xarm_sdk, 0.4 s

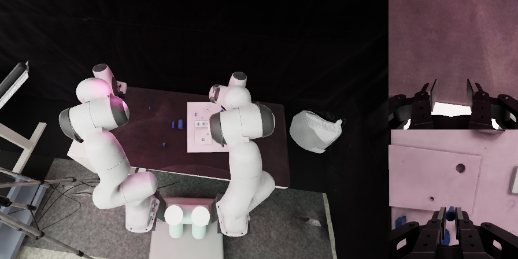R 568 -241 106, 1 0 -100, -16 99 0, 11. L 568 462 121, 0 0 -100, -100 -5 0, 36. Camera -163 -20 1209, 47 0 -88, 3 -100 2
right.set_servo_cartesian([568.4, -240.6, 105.9, -179.8, 0.7, -171.0])
right.set_gripper_position(113)
left.set_servo_cartesian([568.2, 462.0, 121.2, -179.9, 0.1, -86.9])
left.set_gripper_position(360)

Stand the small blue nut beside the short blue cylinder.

right.set_servo_cartesian([538.8, -174.9, 110.6, -180.1, -0.3, -165.9])
right.set_gripper_position(3)
left.set_servo_cartesian([568.1, 462.0, 121.2, -179.9, 0.1, -86.9])
left.set_gripper_position(362)
